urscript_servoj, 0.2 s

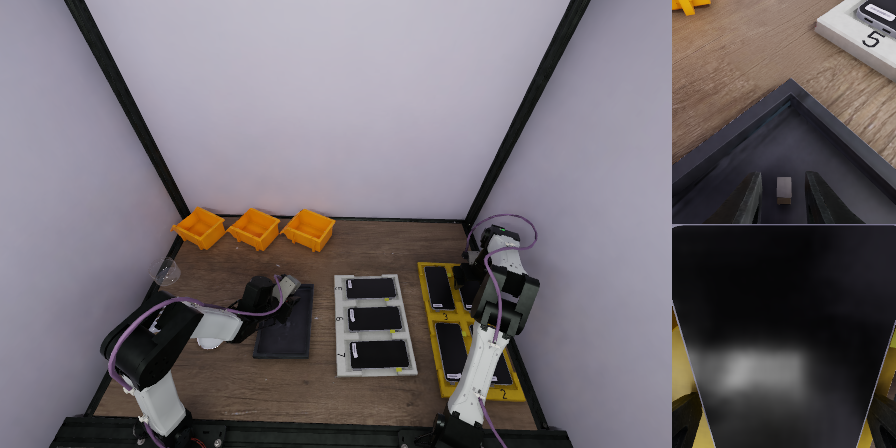R joints -24 143 124 -72 -1 -23, 436 -500 17, -2 1 -100, -2 -100 -1, 87. L joints -28 105 38 31 11 7, 372 83 34, 62 -52 -59, -65 -76 -1, 22. Camera -83 -48 859, 69 0 -73, 2 -100 1
servoj([-0.4197, 2.5013, 2.1687, -1.2538, -0.0092, -0.4069]) # right
rq_move(1) # right
servoj([-0.4855, 1.8375, 0.6704, 0.5372, 0.1867, 0.1290]) # left
rq_move(191) # left

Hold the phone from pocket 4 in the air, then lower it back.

servoj([-0.4189, 2.4918, 2.2065, -1.2882, -0.0095, -0.4049]) # right
rq_move(0) # right
